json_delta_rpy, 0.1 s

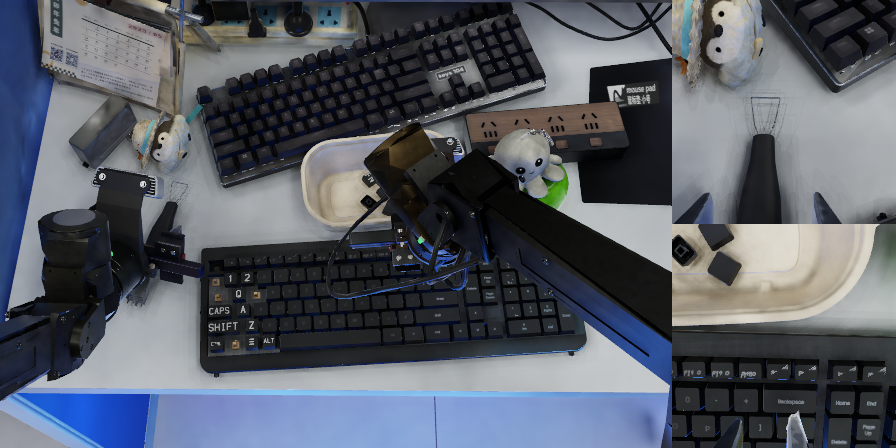R 358 -74 75, 29 1 -96, 6 -100 1, 21. L 403 240 39, 74 -19 -64, -25 -97 0, 47. Camera 4 4 878, 43 3 -90, 0 -100 -3

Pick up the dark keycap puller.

{"right": {"grip": 0.23}, "left": {"position": {"x": 0.0, "y": -0.2, "z": -1.7}, "grip": 0.52}}
